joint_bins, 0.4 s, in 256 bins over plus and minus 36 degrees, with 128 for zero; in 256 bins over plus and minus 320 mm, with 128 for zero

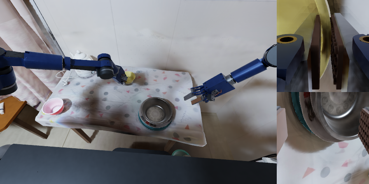R joints -5 12 -120 -55 -46 39, 381 -227 176, 0 58 -82, 1 82 58, 49. L joints 13 66 -74 -64 49 34, 620 151 34, 41 -15 -90, -84 31 -44, 6. Torso joints 30. Base. Head 4 51. Camera 21 6 671, 62 5 -78, 7 -100 0

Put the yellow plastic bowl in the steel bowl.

134 118 127 137 118 121 170 120 122 120 121 134 129 0 128 128 128 128 128 128
